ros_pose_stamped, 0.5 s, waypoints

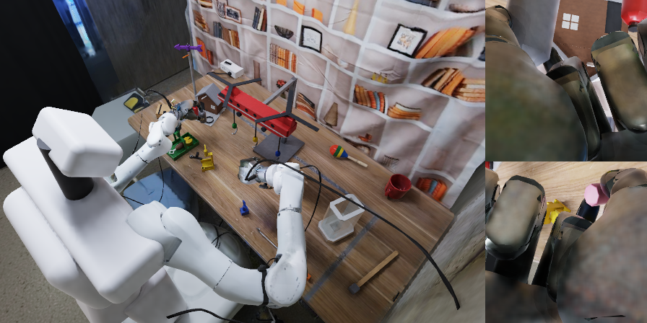R 453 -94 190, 65 33 -68, 46 -89 1, 11, tips -38 -151 238, -39 -170 239, -18 -139 143, 9 -133 147, 29 -139 138. L 537 334 156, 57 -22 -79, 48 87 10, 34, tips -14 153 233, -15 196 232, 1 151 133, 23 148 131, 42 154 122. Camera -56 -562 1185, 42 43 -80, 72 -70 0
right_pose: {position: {x: 0.4528, y: -0.0940, z: 0.1899}, orientation: {x: -0.891, y: -0.218, z: -0.389, w: 0.089}}
right_gripper: {position: 0.0106}
right_thumb: {thumb_x: -0.0381, thumb_y: -0.1513, thumb_z: 0.2384}
right_index: {index_x: -0.0389, index_y: -0.1704, index_z: 0.2392}
right_middle: {middle_x: -0.0178, middle_y: -0.1386, middle_z: 0.1432}
right_ring: {ring_x: 0.0094, ring_y: -0.1334, ring_z: 0.1474}
right_little: {little_x: 0.0291, little_y: -0.1386, little_z: 0.1384}
left_pose: {position: {x: 0.5371, y: 0.3341, z: 0.1560}, orientation: {x: 0.248, y: 0.913, z: -0.035, w: 0.322}}
left_gripper: {position: 0.0343}
left_thumb: {thumb_x: -0.0142, thumb_y: 0.1526, thumb_z: 0.2327}
left_index: {index_x: -0.0153, index_y: 0.1958, index_z: 0.2322}
left_middle: {middle_x: 0.0012, middle_y: 0.1507, middle_z: 0.1330}
left_ring: {ring_x: 0.0228, ring_y: 0.1477, ring_z: 0.1314}
left_little: {little_x: 0.0417, little_y: 0.1539, little_z: 0.1221}

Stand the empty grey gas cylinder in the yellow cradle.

right_gripper: {position: 0.0000}
right_thumb: {thumb_x: -0.0382, thumb_y: -0.1510, thumb_z: 0.2386}
right_index: {index_x: -0.0388, index_y: -0.1702, index_z: 0.2391}
right_ring: {ring_x: 0.0094, ring_y: -0.1334, ring_z: 0.1473}
left_pose: {position: {x: 0.4733, y: 0.2898, z: 0.1785}, orientation: {x: 0.358, y: 0.878, z: -0.065, w: 0.311}}
left_gripper: {position: 0.0156}
